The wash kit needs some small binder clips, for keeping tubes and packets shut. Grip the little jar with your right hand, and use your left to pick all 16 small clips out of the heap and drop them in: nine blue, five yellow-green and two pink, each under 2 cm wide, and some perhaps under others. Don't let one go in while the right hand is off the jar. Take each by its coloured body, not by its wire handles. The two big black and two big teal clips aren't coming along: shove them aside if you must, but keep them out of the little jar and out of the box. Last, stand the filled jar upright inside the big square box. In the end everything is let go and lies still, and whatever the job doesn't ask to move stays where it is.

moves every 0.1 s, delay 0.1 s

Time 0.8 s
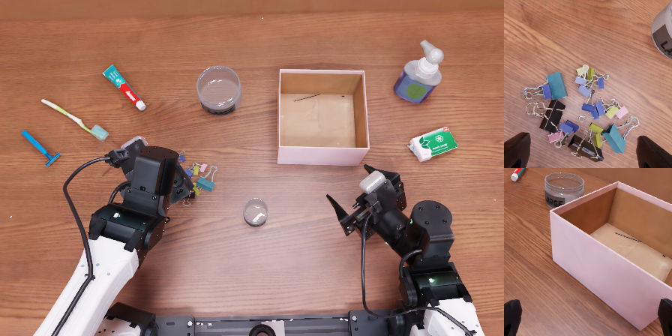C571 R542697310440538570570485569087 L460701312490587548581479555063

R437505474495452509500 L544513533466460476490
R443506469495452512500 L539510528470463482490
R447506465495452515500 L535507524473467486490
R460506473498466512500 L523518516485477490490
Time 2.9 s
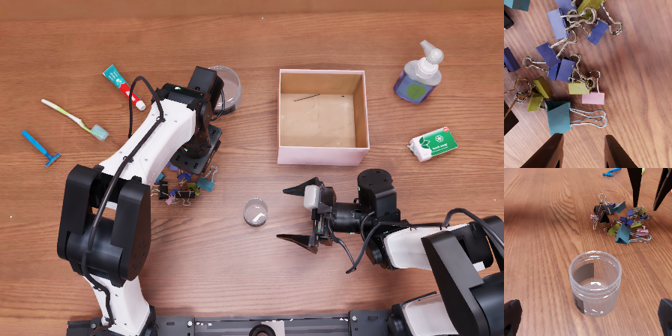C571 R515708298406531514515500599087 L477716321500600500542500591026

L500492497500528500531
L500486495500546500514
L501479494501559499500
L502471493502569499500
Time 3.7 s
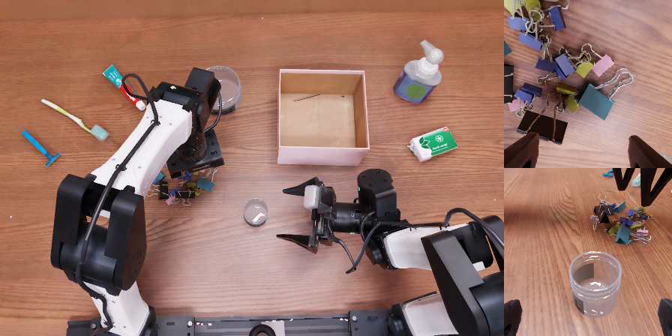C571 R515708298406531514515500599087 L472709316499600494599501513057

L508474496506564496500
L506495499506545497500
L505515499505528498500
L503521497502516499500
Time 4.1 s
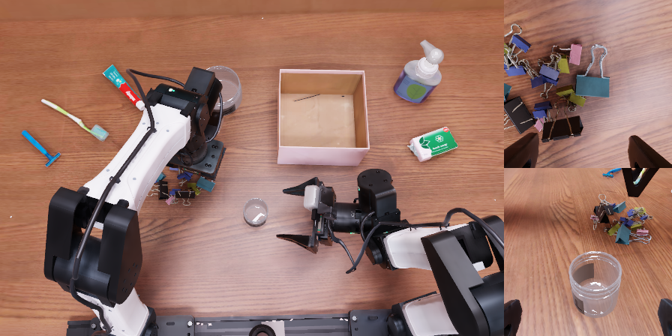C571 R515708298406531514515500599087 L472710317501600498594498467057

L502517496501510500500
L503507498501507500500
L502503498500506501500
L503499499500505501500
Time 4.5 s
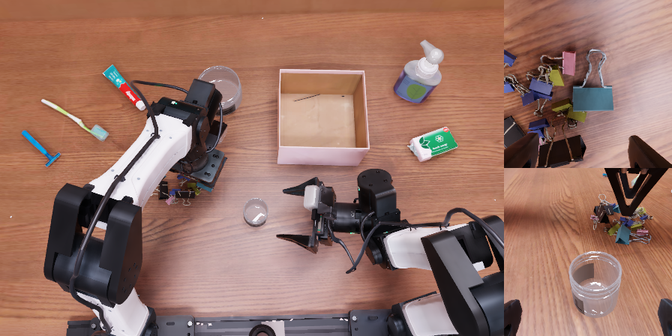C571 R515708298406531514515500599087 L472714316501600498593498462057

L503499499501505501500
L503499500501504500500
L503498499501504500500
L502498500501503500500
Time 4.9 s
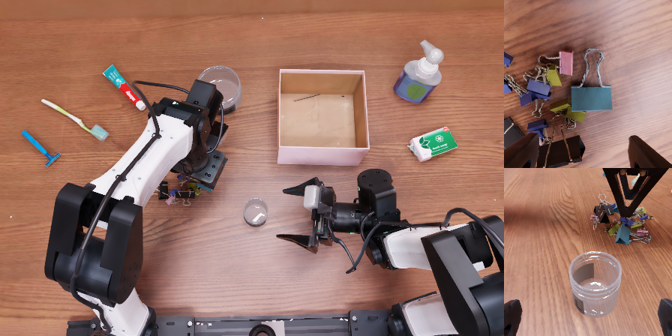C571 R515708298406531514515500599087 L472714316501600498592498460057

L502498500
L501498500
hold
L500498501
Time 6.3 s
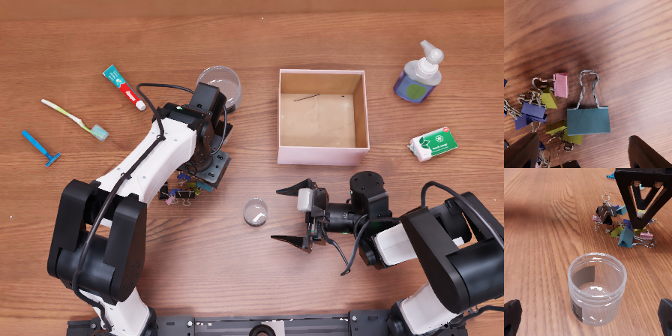C571 R511713297405529512511496599087 L474721319502600502591499458057

R473525514495504498500 L498529493495498502500
R474515516497505499500 L499519495496498501500
R477510516497505499500 L499514496497498501500
R487505514497505500500 L499511496497498501500
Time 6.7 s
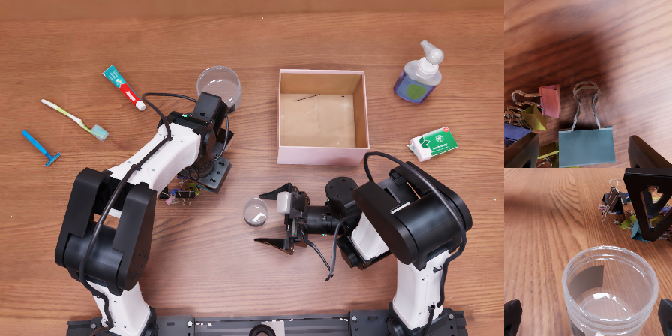C571 R502721298406531510511499599087 L474726318502600501591499458057

R493501513499505500500 L499510496497498501500
R498500510499504500500 L499510496497498501500
R498498509500503500500 L499510496497498501500
R498498508500503500495 L499508496497498501500
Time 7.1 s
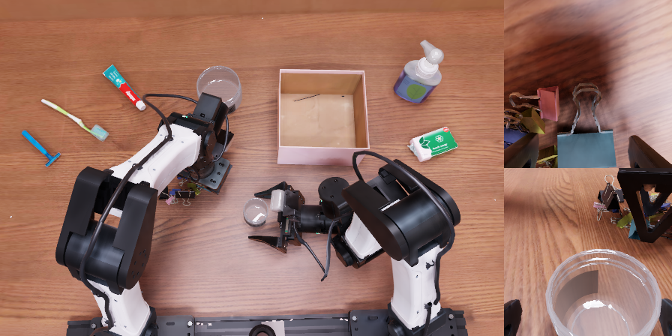C571 R501721299406531512513500599087 L474727317502600500591498459057

R497498508500503501495 L499504498
R498498507500502501490
R499499504500501500490
R500500502499501500490
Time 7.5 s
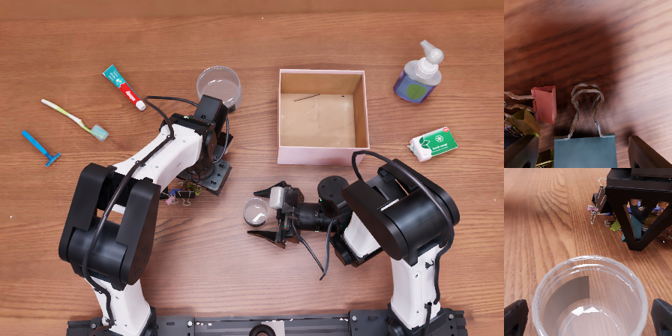C571 R501721301406531514515500599074 L474728317501600499592498460057

R500500501499500500490
R500500500500500500490
R500500500500500500490
R500500500500500500490
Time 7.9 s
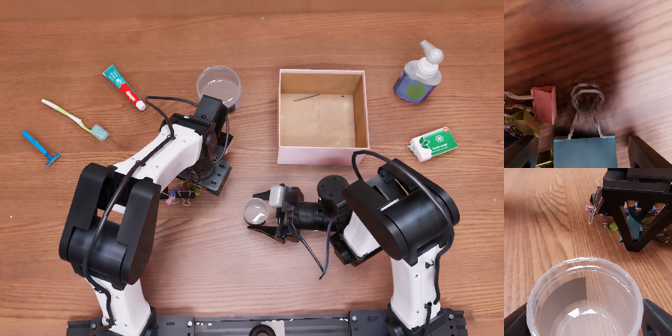C571 R501721301406531514515500599059 L474728317501600498592498460057

R500500499500500500490
R500500500500500500490
R500500500500500500490
R500500500500500500490
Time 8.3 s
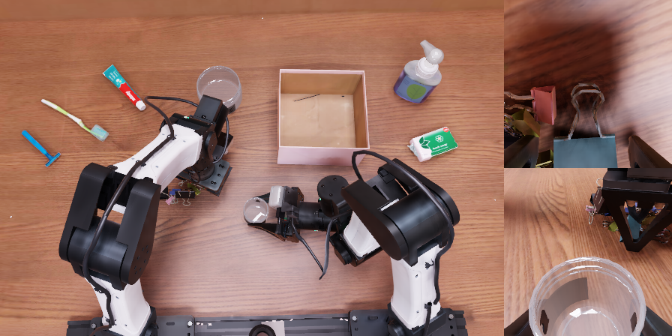C571 R501721301406531514515500599050 L474728317501600498592498460057

R500500500500500500495
R500500500500500500495
R500500500500500500495 L500500501500500500495
R500500500500500500505 L500500501500500500495
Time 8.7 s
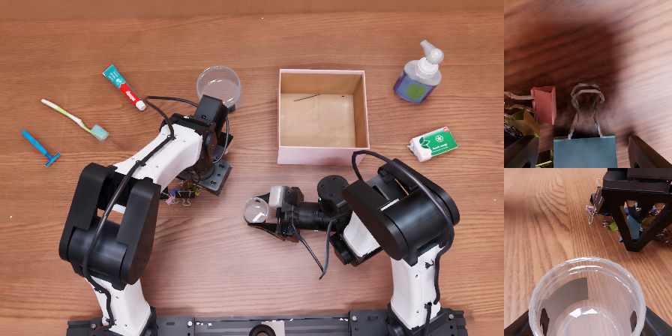C571 R501721301406531514515500599050 L474728317501600498592498460054

L500499501500500500490
L501499501501500500490
L501499502501500500490
L501499501500500500490
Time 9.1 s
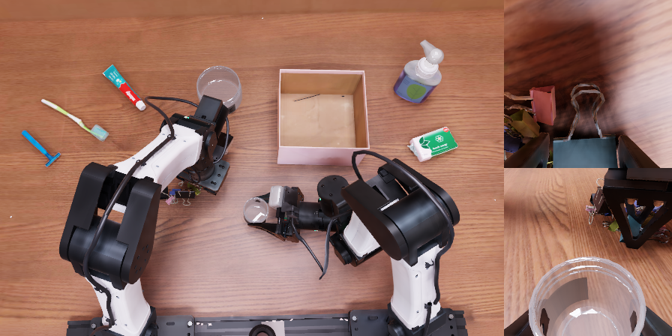C571 R501721301406531514515500599050 L474729317501600498592498460041

L501499500500500500490
L501499502501500500490
L501499501501500500495
L501499501500500500495
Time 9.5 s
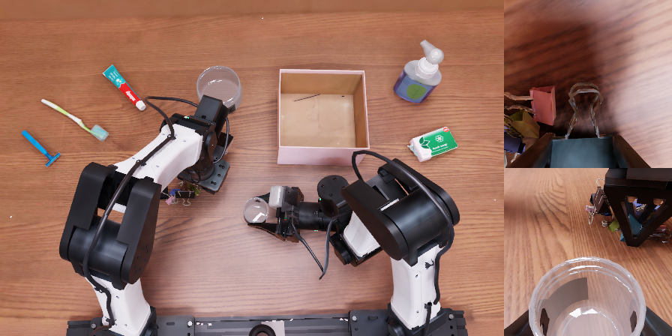C571 R501721301406531514515500599050 L474729317501600498592498460037

L502492506500500500495
L505485513501500500505
L504479512
L502477506
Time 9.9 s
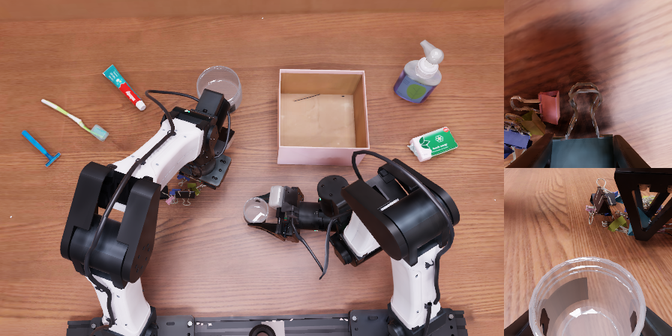C571 R501721301406531514515500599050 L475724320501600499592498460037

L499476499
L498473496
L498474496503500499500
L498476497505500498500
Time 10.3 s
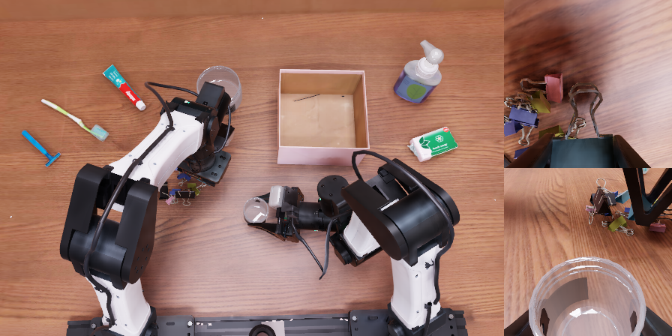C571 R501721301406531514515500599050 L474720317500600495592498460037

L499482500505500498500
L499487499503500499500
L499492498
L499492498
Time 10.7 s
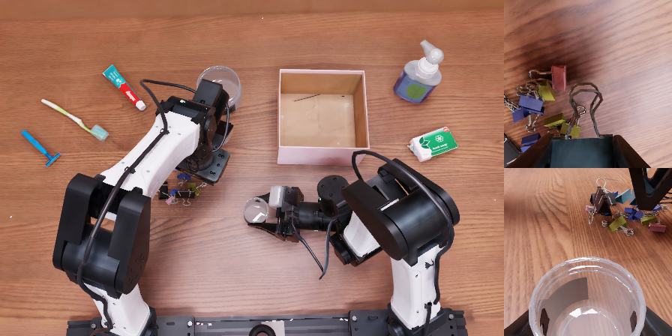C571 R501721301406531514515500599050 L474717317501600497592498460037

L499492499
L499492499
L499493499
L499496499
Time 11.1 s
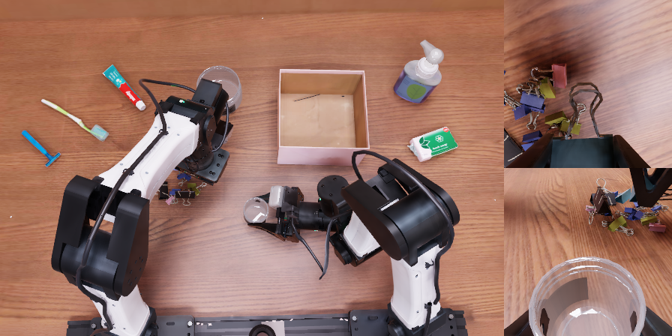C571 R501721301406531514515500599050 L474715318501600499592498460037

L499499498
L499502498
L499502498
L499502498
L499502498
L499501499
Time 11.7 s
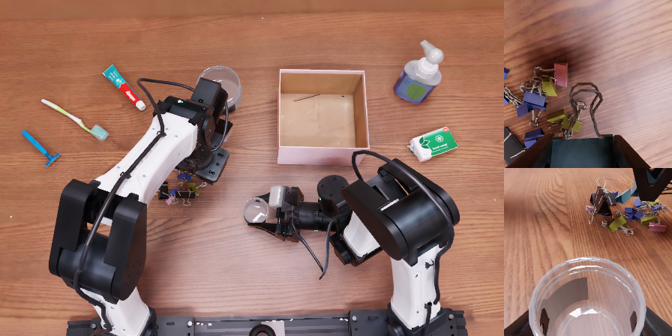C571 R501721301406531514515500599050 L474715317501600499592498460037

hold
hold
L497500489
L494500477
L491500461
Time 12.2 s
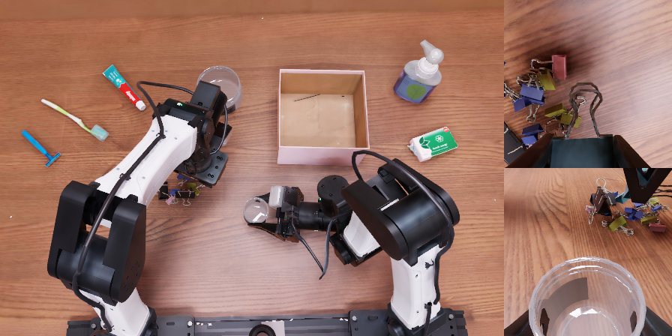C571 R501721301406531514515500599050 L472715311500600496592498460037

L490500453
L491512452
L492523455
L495532470
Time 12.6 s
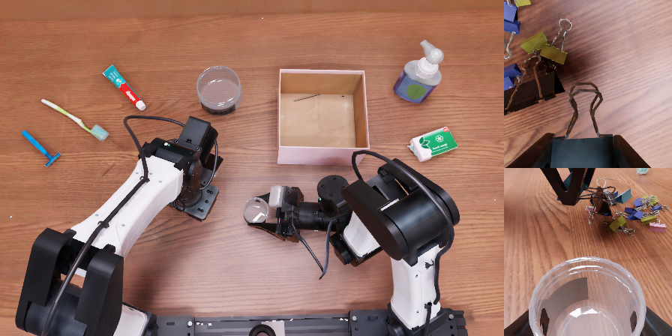C571 R501721301406531514515500599050 L469718296501600499591498459037

L497533482
L500523495
L500516496
L501511499
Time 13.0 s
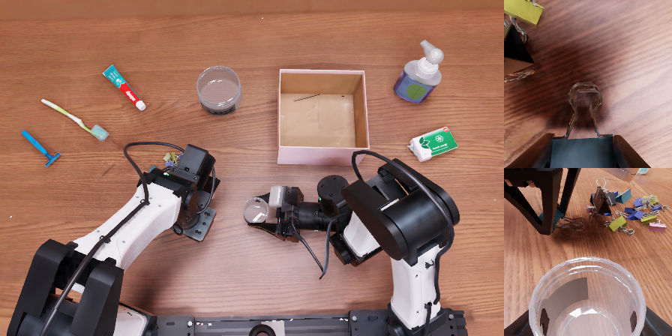C571 R501721301406531514515500599050 L468725292502600500591499459037

L501509499
L501507499
L501507499
L501507499
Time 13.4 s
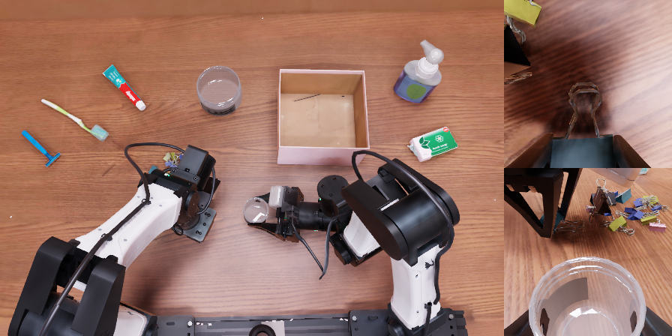C571 R501721301406531514515500599050 L468726292501600500591498459037

L501505499
L500503499
hold
hold
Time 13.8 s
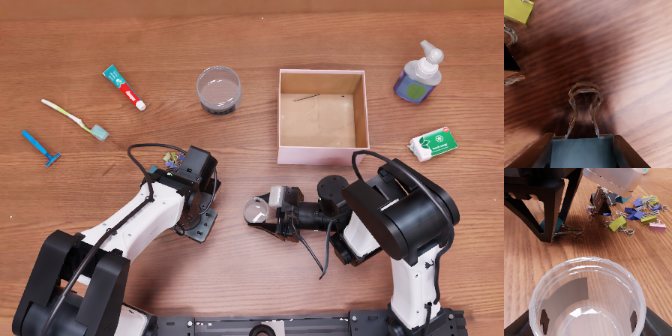C571 R501721301406531514515500599050 L468728292501600498592498460037

hold
hold
L500500500500500500520
L500500500500500500520
L500500500500500500512
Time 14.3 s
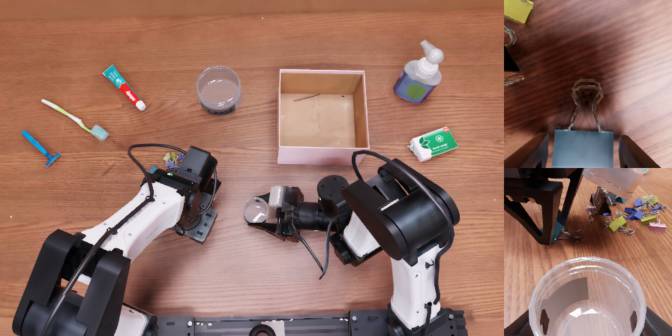C571 R501721301406531514515500599050 L468728292501600498592498460056

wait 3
L502492506
L505484512
L506469514
L506459514503500499500
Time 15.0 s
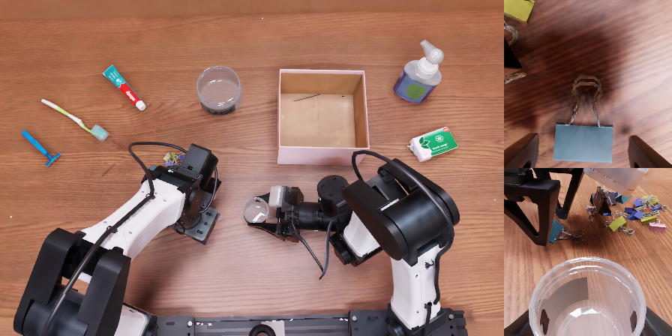C571 R501721301406531514515500599050 L468724292500600495592498460056

L499451524504488498500
L495443537506477498500
L490446552508468498500
L485454555506464499500
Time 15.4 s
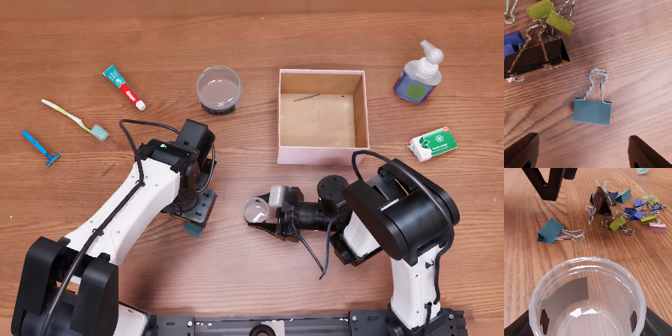C571 R501721301406531514515500599050 L467709300501600497597499475056

L488490537503474499500
L493519519502485500500
L497528504500493500500
L496525496497496501500
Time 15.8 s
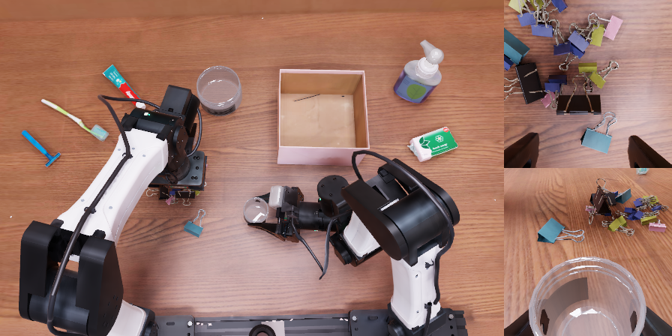C571 R501721301406531514515500599050 L465711309502600500600498496056

L496513498498497500500
L497504500
L497501501
L497500501
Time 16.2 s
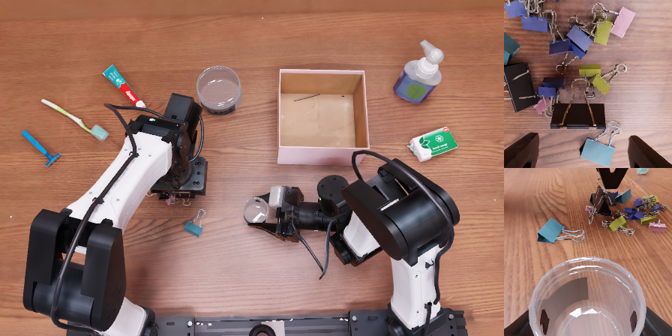C571 R501721301406531514515500599050 L465714308501600499600499498056

L497500501
L497500500
L497500500
hold
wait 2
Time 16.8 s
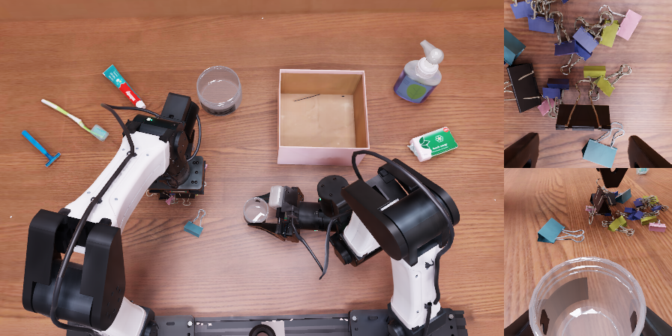C571 R501721301406531514515500599050 L464714308501600499600499499056

hold
L500507499500501500500
L499515499500502501500
L499519499
L499520498
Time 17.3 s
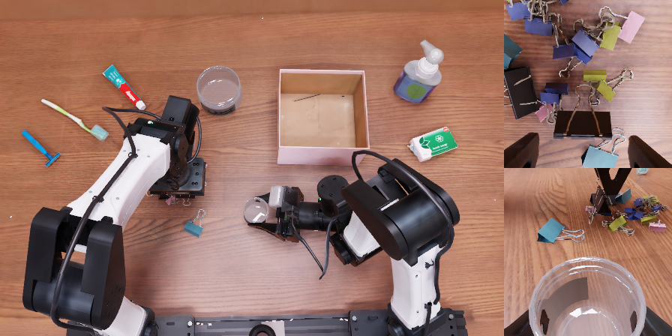C571 R501721301406531514515500599050 L464718308501600499600499499056

L500517499
L500513499
L500509499
L500505499
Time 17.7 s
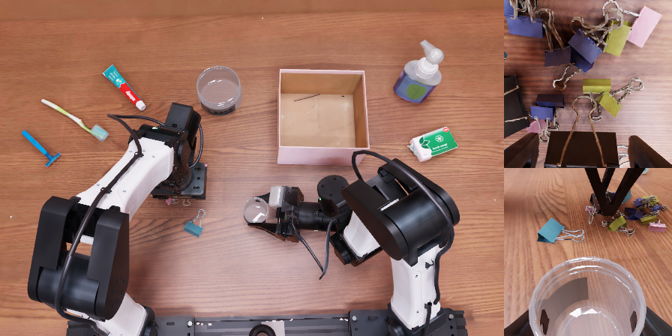C571 R501721301406531514515500599050 L464722308501600499600499499056

L500503500
hold
L500501501500502500495
L500501500500502500495
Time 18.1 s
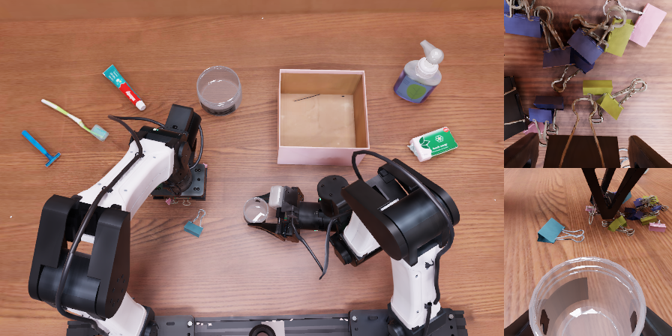C571 R501721301406531514515500599050 L464723308501600498600499499054

L500501501500502500490
L500501501500502500490
L500500500500501500490
L500500501501501500490
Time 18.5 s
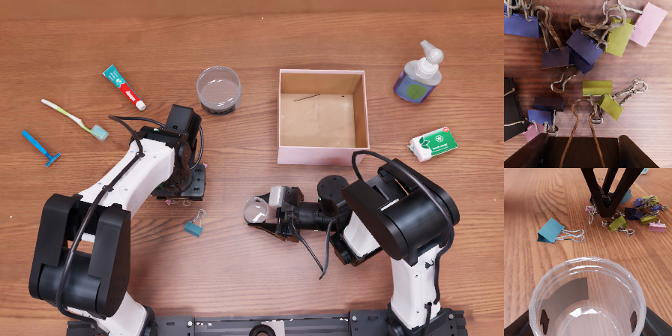C571 R501721301406531514515500599050 L464723308501600498600499498040

L500500501501500500490
L500499500501500500490
L500500500501500500495
L500499500501500500495
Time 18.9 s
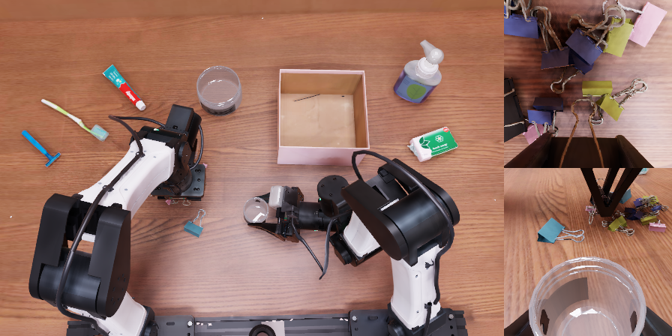C571 R501721301406531514515500599050 L464723308501600498600499497039

L502492506501500500495
L503486512500500500505
L503481513
L503479513
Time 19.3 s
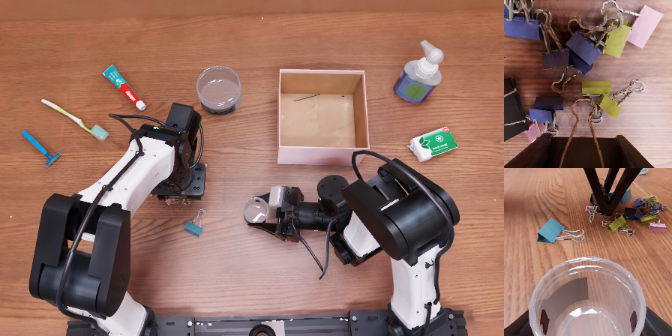C571 R501721301406531514515500599050 L465721309501600498600499497039

L501478505
L500476500
L500477500503500499500
L500477501505500499500
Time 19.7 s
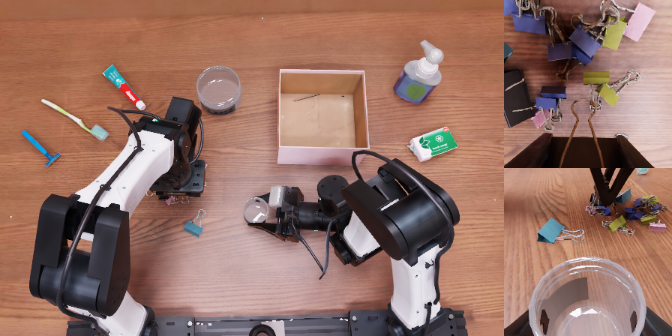C571 R501721301406531514515500599050 L464718307500600495600500497039

L501481503505500499500
L501486502503500499500
L501489502
L501490502
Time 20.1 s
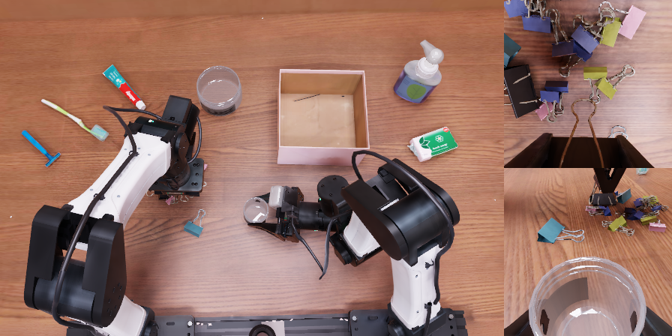C571 R501721301406531514515500599050 L464716308501600497600499497039

L501490502
L501490502
L501490504
L501491505
L501494504
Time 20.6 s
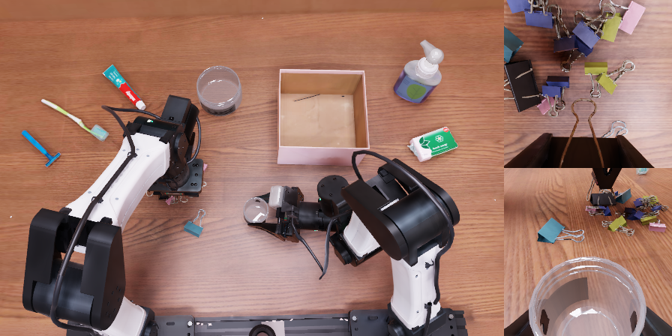C571 R501721301406531514515500599050 L464714308501600498600499497039

L501497502
hold
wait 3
L497500511
L493500521
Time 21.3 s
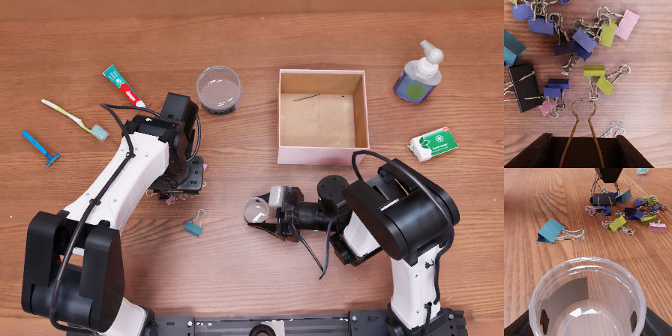C571 R501721301406531514515500599050 L464713309501600500600499497039

L488503538
L484510545497501501500
L481514552496501501500
L480515556496502501500
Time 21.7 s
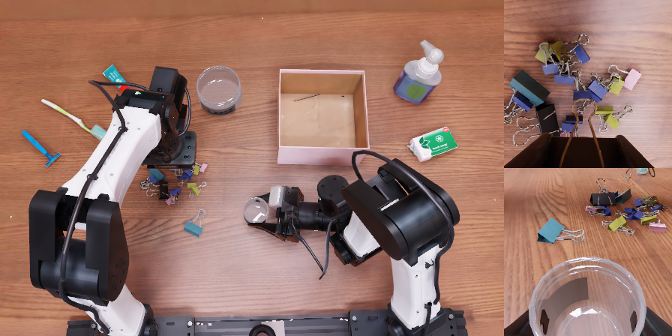C571 R501721301406531514515500599050 L459711325502600502600498499039

L481520556497502501500
L483527552497503501500
L488534534497503501500
L492539520496502500500
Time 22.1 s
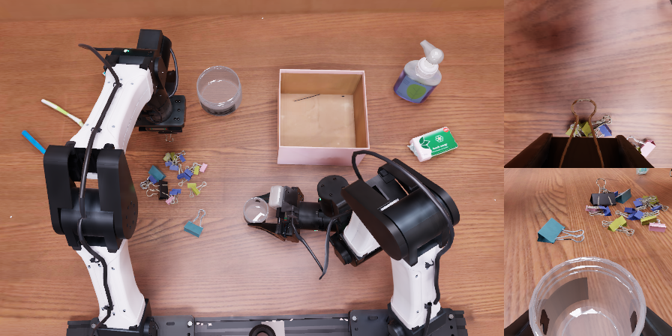C571 R501721301406531514515500599050 L454715343502600502600498499039

L496533506496502500500
L498526504
L499518500
L499517498497500501500
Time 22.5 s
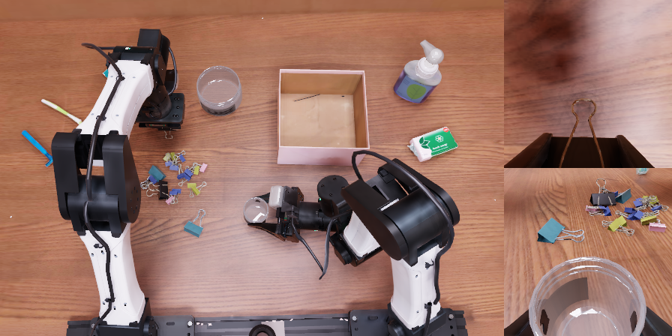C571 R501721301406531514515500599050 L453719346502600501600498497040

L499517498497500501500
L499517498497500501500
L499517497497500500500
L499517497496500500500
L499516495496500500500
L499511496497500500500
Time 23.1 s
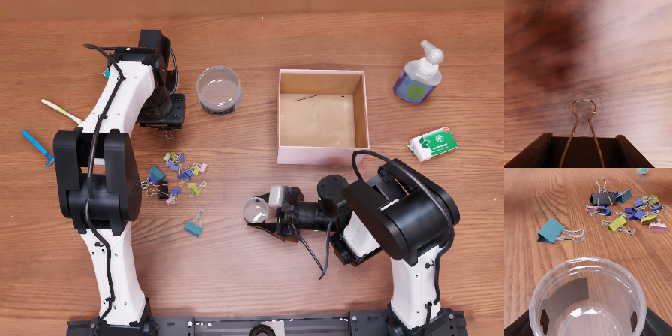C571 R501721301406531514515500599050 L453723346502600499600498497040

L499505497
L500502498
L500502498
L500502498
L500501498
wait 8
L500501499500500500518
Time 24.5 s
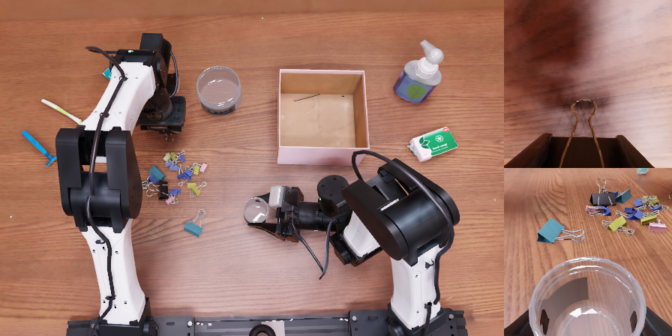C571 R501721301406531514515500599050 L453723345502600499600498497040

L500501499499500500518
L500499501500500500510
L500496504
L500496504
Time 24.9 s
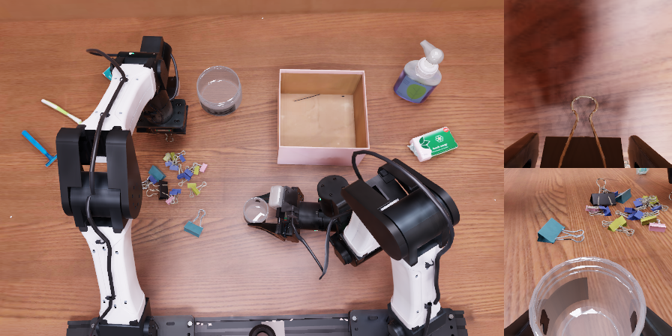C571 R501721301406531514515500599050 L452724344502600498600498497056

L500496504
L501489511
L501480517
L501470515
L501464509
L500469492501483500505
